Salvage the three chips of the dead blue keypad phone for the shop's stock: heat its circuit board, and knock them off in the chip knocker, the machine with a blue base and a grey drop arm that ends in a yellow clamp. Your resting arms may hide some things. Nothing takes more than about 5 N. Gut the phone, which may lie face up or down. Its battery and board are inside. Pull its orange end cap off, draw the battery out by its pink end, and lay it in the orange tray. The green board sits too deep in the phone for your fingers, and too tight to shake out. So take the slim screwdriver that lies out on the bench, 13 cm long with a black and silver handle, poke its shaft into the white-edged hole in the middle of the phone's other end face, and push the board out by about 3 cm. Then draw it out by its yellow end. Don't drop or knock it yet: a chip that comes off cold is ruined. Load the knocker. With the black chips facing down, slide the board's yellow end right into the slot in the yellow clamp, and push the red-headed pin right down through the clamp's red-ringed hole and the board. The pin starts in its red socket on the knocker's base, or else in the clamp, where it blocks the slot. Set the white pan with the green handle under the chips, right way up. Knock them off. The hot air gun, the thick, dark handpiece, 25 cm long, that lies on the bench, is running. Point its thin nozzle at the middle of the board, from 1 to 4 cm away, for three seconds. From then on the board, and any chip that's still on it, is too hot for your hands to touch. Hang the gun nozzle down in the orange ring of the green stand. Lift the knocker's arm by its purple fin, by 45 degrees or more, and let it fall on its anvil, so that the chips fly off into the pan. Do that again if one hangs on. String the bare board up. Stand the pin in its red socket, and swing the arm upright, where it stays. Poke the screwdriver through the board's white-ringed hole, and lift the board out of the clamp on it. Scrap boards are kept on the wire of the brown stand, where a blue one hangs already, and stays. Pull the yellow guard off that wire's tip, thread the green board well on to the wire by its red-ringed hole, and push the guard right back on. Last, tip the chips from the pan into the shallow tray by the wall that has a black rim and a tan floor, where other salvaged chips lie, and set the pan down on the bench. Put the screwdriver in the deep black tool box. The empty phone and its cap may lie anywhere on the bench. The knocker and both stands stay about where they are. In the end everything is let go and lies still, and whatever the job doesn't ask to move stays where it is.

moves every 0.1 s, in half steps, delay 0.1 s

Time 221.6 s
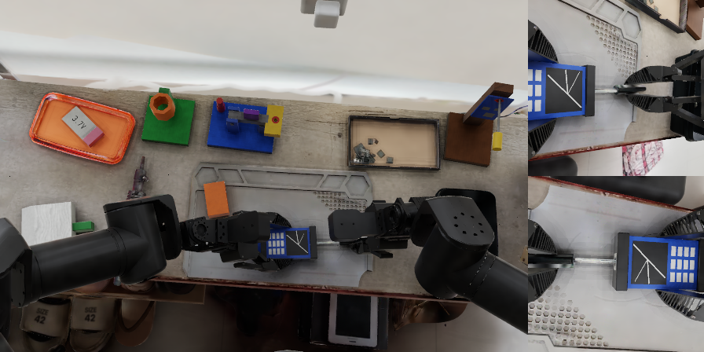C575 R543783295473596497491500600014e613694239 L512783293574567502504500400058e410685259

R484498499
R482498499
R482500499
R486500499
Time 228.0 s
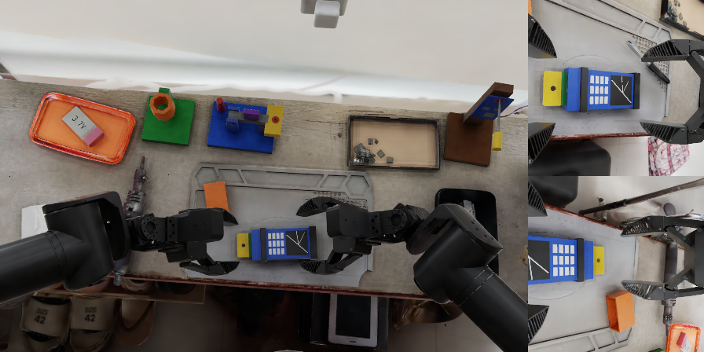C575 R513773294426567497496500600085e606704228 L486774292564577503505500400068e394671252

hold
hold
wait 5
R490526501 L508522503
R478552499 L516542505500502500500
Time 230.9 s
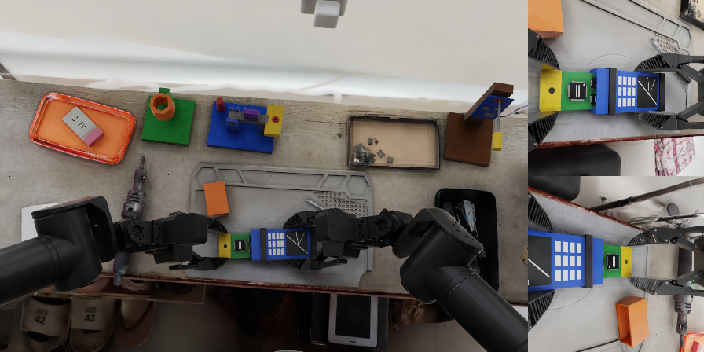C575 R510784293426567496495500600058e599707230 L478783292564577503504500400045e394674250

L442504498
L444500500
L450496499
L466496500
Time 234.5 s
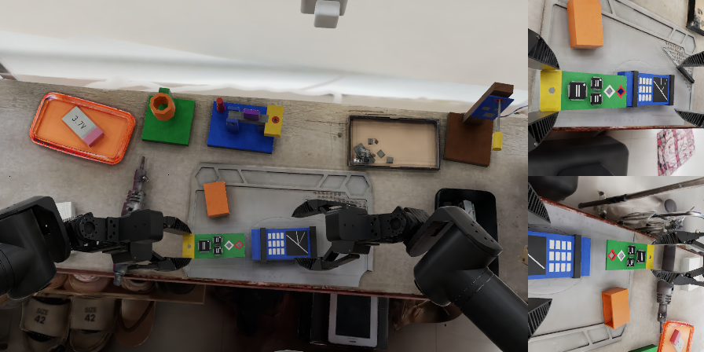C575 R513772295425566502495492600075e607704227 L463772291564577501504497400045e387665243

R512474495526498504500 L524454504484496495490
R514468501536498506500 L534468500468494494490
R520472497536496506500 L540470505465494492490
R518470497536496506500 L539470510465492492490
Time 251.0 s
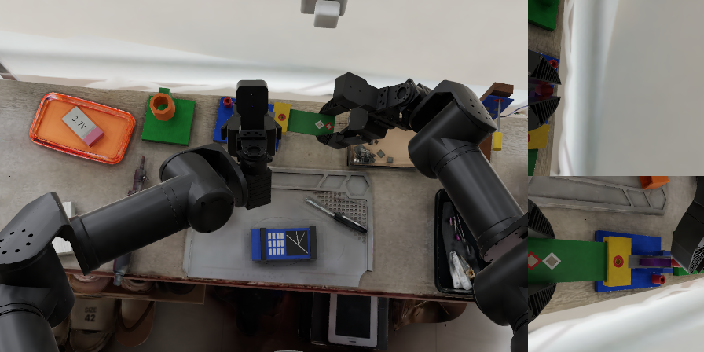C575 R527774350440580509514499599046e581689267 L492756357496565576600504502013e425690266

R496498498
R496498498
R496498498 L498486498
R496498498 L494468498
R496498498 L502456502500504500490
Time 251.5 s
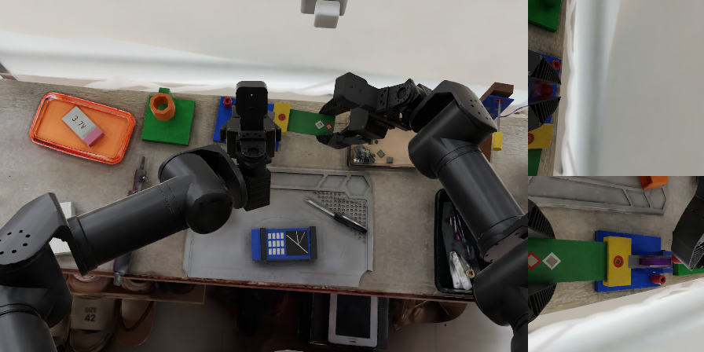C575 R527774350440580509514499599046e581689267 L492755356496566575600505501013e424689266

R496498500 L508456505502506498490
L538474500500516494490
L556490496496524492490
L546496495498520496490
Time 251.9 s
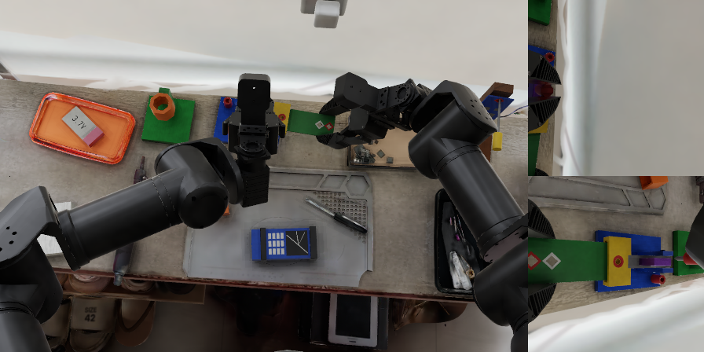C575 R527774350440580509514499599046e581689267 L497749355505567574600502493013e423687267

R494498500 L532510500500510498490
R492498501 L524526498
R492498501 L520530499500502500490
R496498502 L512524497
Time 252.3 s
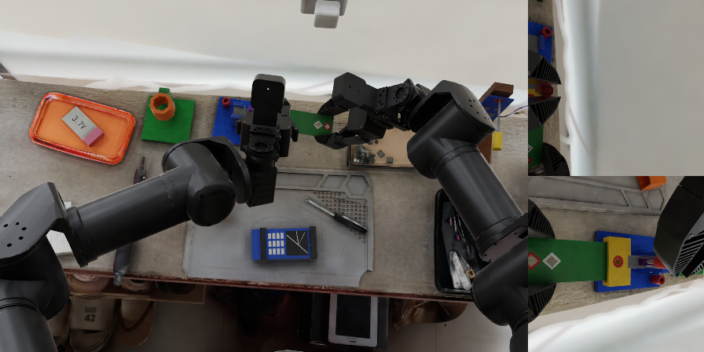C575 R526773350440579509514499599046e581689268 L504751355511567573599500485013e425687269

R496498502 L504520500
R496498502 L504518500
R496498502502500498490e508494503 L502520498
R496498504e508494503 L502518500
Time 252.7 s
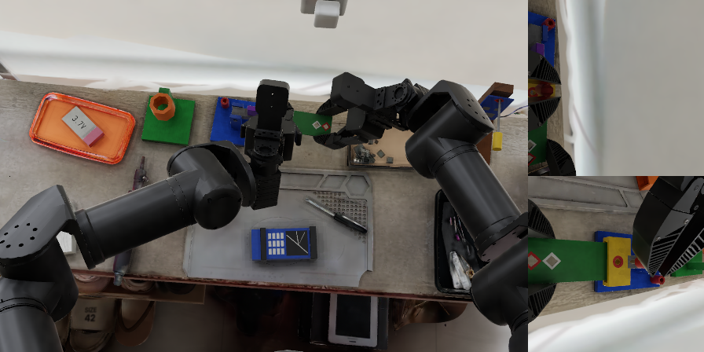C575 R526773350440579509514500599046e580689268 L505755355511567573599500485013e427689268

R498498504 L500516500
L500512500
R498498504 L500506500
R494498504504500500490
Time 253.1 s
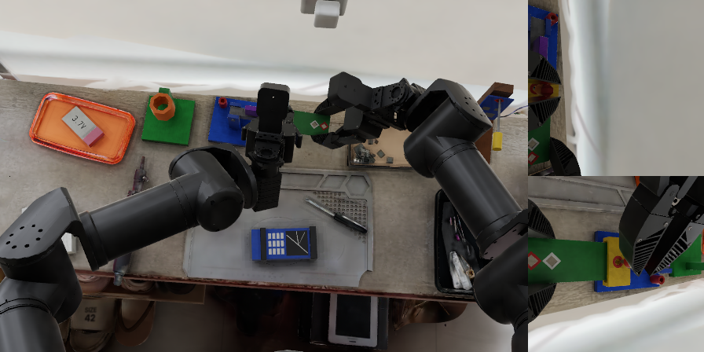C575 R525773350440580509514499599046e581688268 L505758354511567573599500485013e428689268

R496498504
hold
R502498502
hold
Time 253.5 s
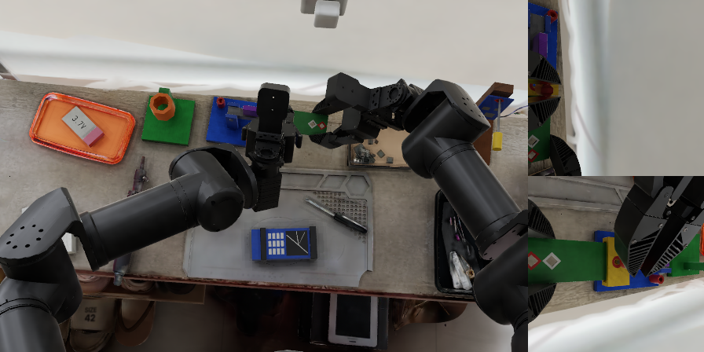C575 R524773350440579510514498599046e581689268 L505758355511567573599500485013e428689268

hold
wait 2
L498502500
L496502500
L494502500
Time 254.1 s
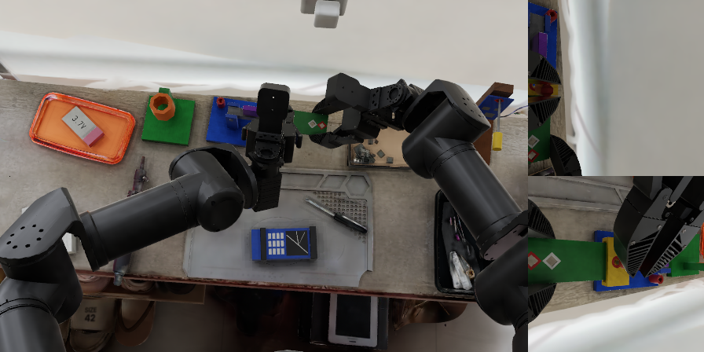C575 R524773350440579510514498599046e581689268 L505758355511567573599500485013e428690268

L490502501
R502500502500502500521 L492502501
R502500502500502500521 L496502500
R502500500500500500519
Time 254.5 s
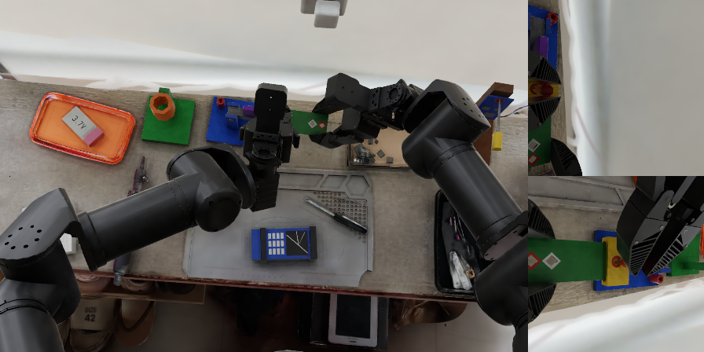C575 R523772351440579511514497599051e581689268 L504758355511567573599500485013e428689268

R506504498498500498509
R506504498
R504504500
R502504498
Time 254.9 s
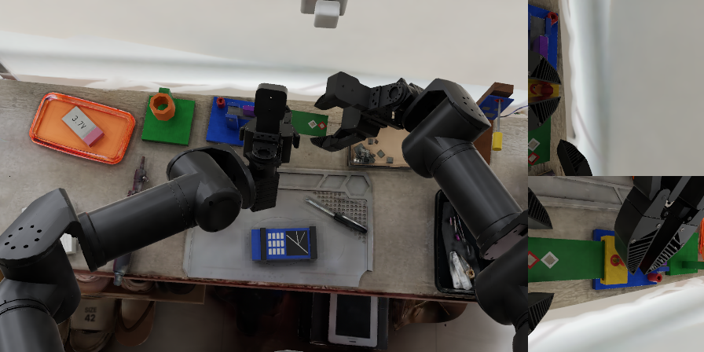C575 R524772351440579511514497599065e582688268 L504758355511567573599500485013e428689268

hold
R516488497
R528478496 L500502500
R532476498 L500504500
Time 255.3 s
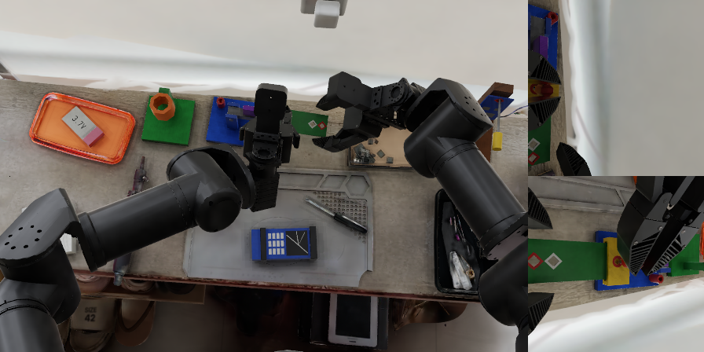C575 R526771350441580510514498599065e583688267 L504758355511567573599500485013e428690268

R520480497 L498504500
R516482497 L500504500
R510490499
R504496502 L502504500
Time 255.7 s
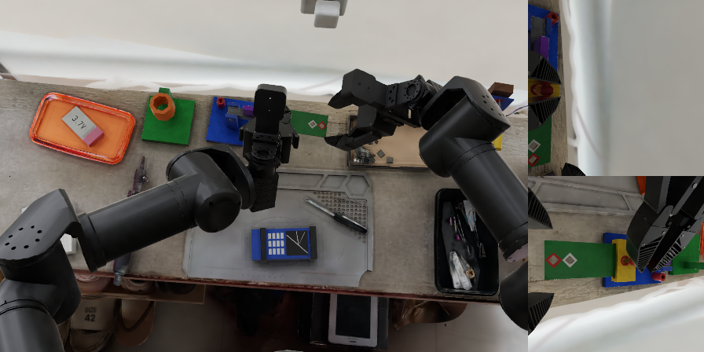C575 R530768350441580510514497599065e589688266 L504759355511567573599500485013e428690268

L502506500
L502510500
L500514500
L502510500
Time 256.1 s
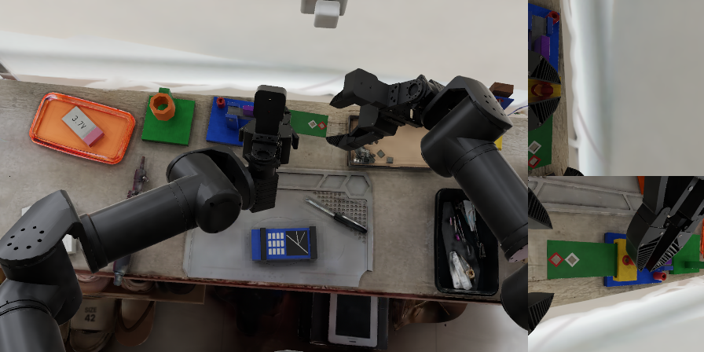C575 R531768350441580510514498599065e590688266 L504760355511567573599500485013e428690267

L502512500
L502512500
L500510498
L500504500
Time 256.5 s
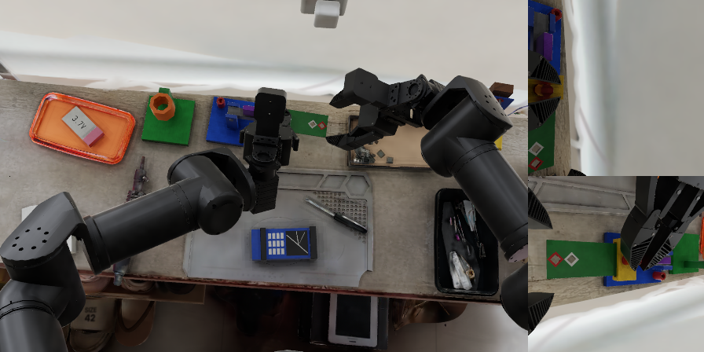C575 R531767350441580510514498599065e590688266 L504763355511567573599500485013e429691267

hold
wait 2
L502500500500502500514
L502500500500502500512
L500500500500500500510
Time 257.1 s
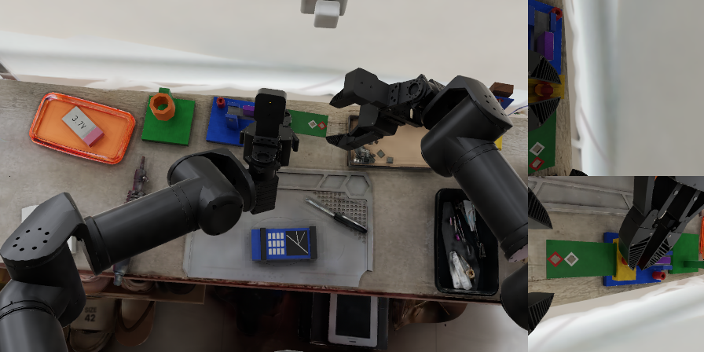C575 R531767350440580510514498599065e590688266 L504763355512567573599500485016e429691267

hold
hold
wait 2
L497474488
L496450474
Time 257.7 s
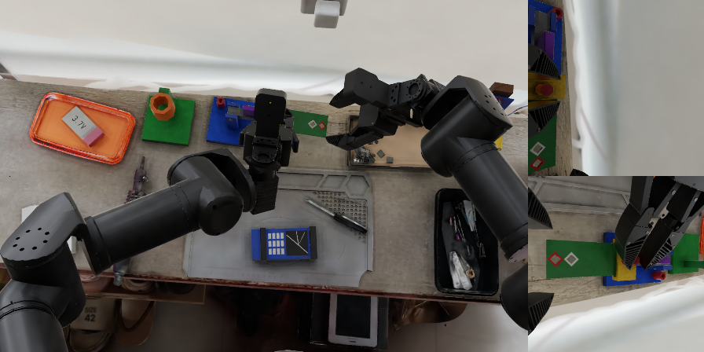C575 R531767350440580510514498599065e590688266 L504763354511567573599500485023e428691267

L489442457498504500517
L480448441496508502517
L457474447491516509513
L445494459487522513505
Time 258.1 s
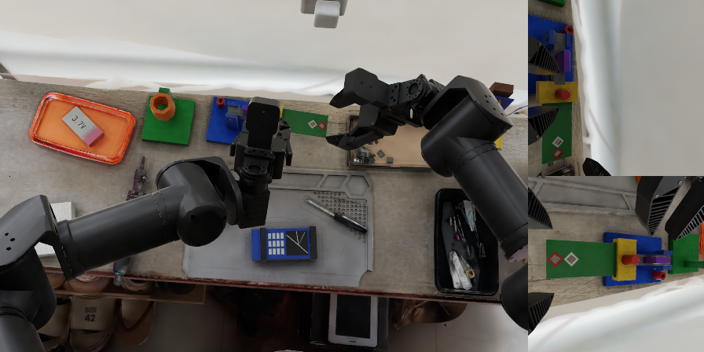C575 R531767350440580510514498599065e590688266 L500754345513570571598502481036e419687265

L453500481493516512500
L457502481491516511500
L450508469485522513500
L449502483491514513500
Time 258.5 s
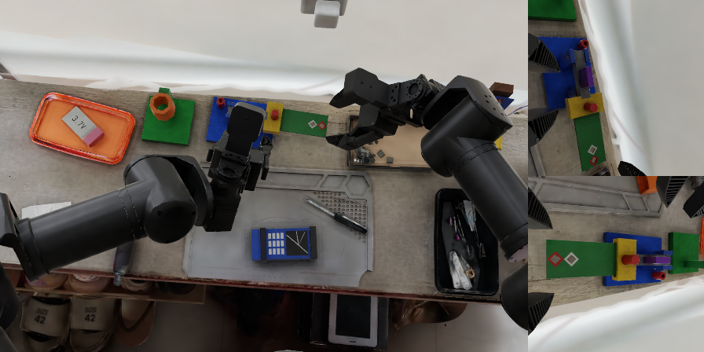C575 R531767350440580510514498599065e590688266 L491755338516577562594508467039e410680264

L455500481491516513500
L448506469487524513500
L451502481491516511500
L451502481491516513500
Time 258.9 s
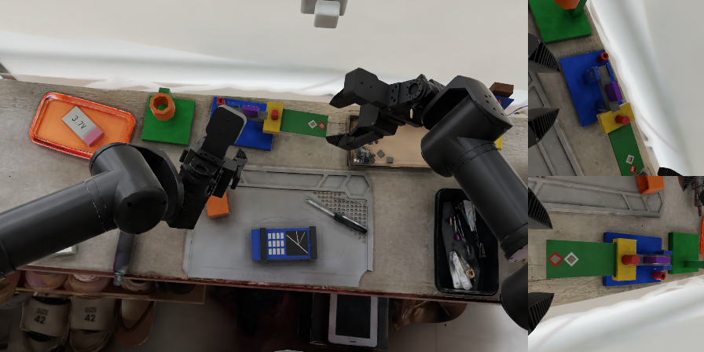C575 R531767350440580510514498599065e590688266 L480756334516583554588513454039e403673262

L448506469487522513500
L451502483493514510500
L453502483491516513500
L446508469487524515500
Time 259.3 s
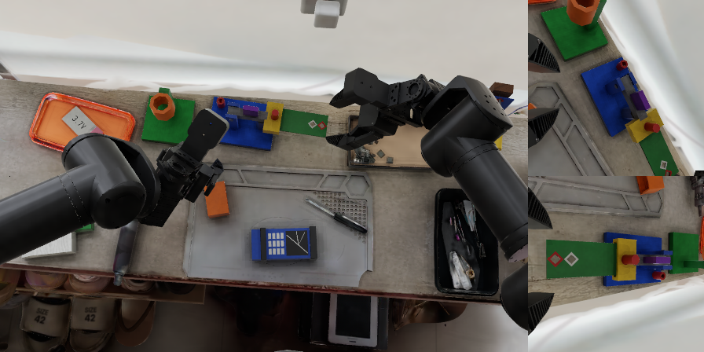C575 R531767350440580510514498599065e590688266 L471758329516588545580515442039e399668260

L451502483491516513500
L453502479491514511500
L446506471487522513500
L451504479491516513500
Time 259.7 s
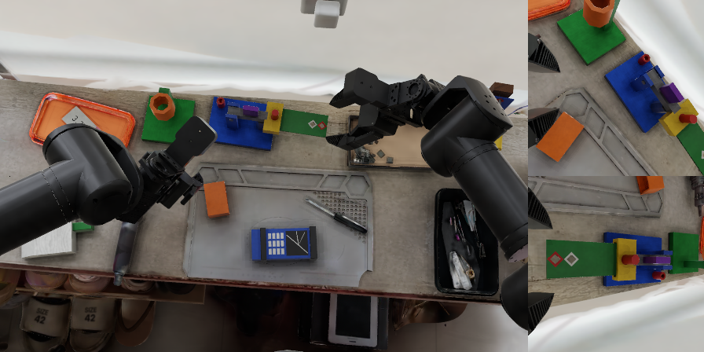C575 R531767350440580510514498599065e590688266 L461759323513593535570516430039e396664260

L455502481491516513500
L446506471487522515500
L453504479491514511500
L454504477491516511500
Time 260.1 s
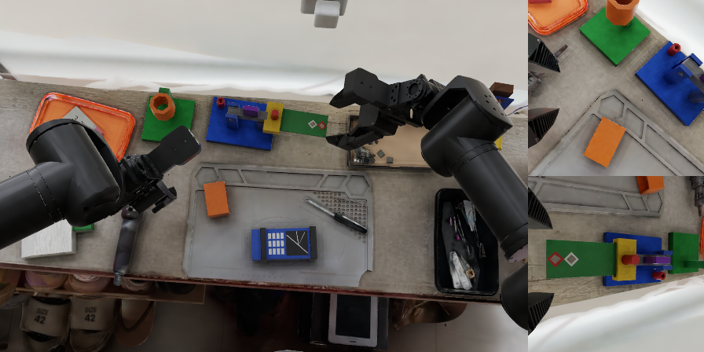C575 R531767350440580510514498599065e590688266 L451760318509596526558516421039e394660258

L442506472487522515500
L452504477489514513500
L454504477489516511500
L444506471487522513500
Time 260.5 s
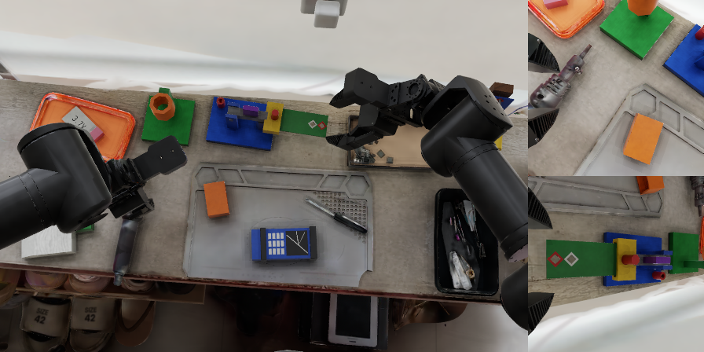C575 R531767350440580510514498599065e590688266 L441762314503598517547514413039e392657257

L452506477491516511500
L456506475491516511500
L444506469487522515500
L454506475489516511500
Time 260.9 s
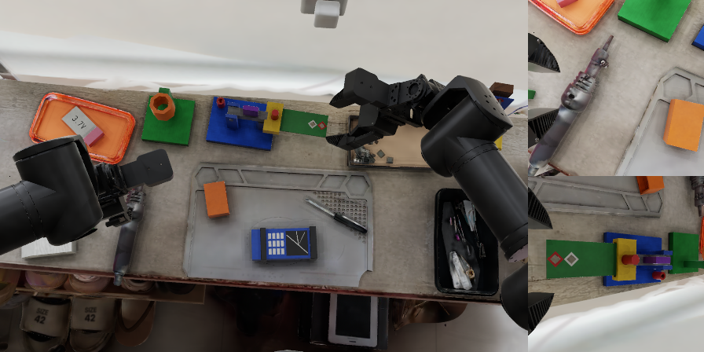C575 R531767350440580510514498599065e590688266 L431763308496599509533510406039e391654255

L457514481491514509500
L447522483491516511500
L445524479491514513500
L457524485493510508500
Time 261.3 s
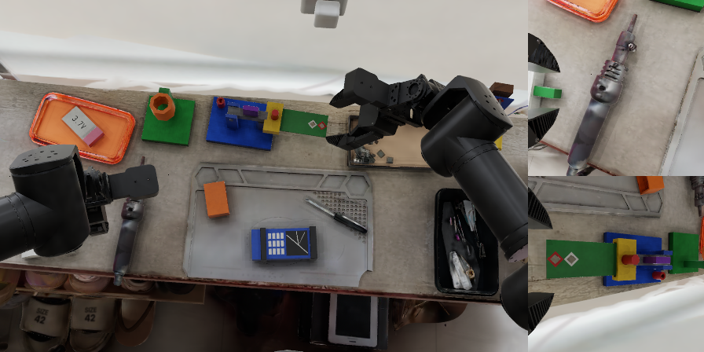C575 R531767350440580510514498599065e590688266 L421766304489599503521505402039e390652254

L467522490494508506500
L472520494494506504500
L480516495496506504500
L480514499496504504500
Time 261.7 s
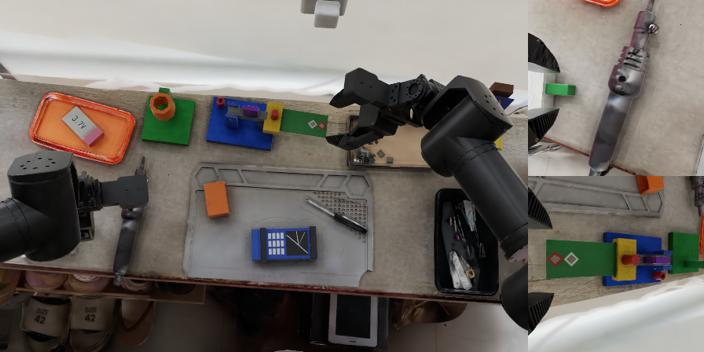C575 R531767350440580510514498599065e590688266 L415771302485599500515502401039e390652254

L488512497496504502500
L488510497
L488510495498504502500
L486510495
